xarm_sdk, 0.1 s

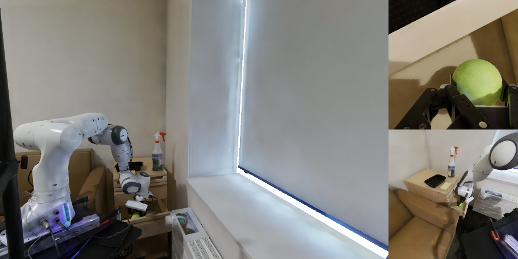R 550 113 -266, -4 21 -98, -40 89 21, 59. Camera -379 -821 531, 88 46 -12, 47 -88 2
arm.set_servo_cartesian([549.6, 113.4, -266.4, 168.0, 2.7, -156.4])
arm.set_gripper_position(561)

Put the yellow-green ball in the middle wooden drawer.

arm.set_servo_cartesian([558.5, 112.7, -281.1, 169.0, 4.4, -155.9])
arm.set_gripper_position(178)
